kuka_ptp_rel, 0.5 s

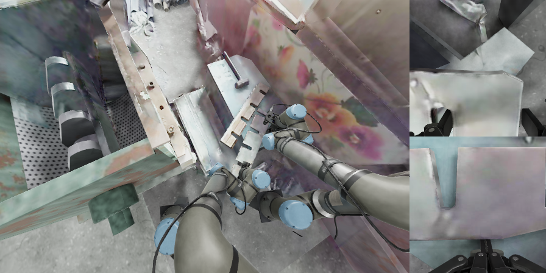R joints -83 -103 -129 -37 85 -49, 455 -376 15, 4 -7 -100, 83 -55 7, 1. L joints -139 -110 -132 -24 96 71, 206 -130 -26, 9 0 -100, -85 51 -8, 87. Camera 219 144 895, 26 -9 -96, -12 -99 6

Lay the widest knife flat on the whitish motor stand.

R: PTP_REL {A1 0.14, A2 0.85, A3 0.18, A4 -0.99, A5 0.08, A6 0.10}
R: GRIP(0.0)
L: PTP_REL {A1 -0.24, A2 0.78, A3 0.27, A4 -1.16, A5 0.11, A6 -0.77}
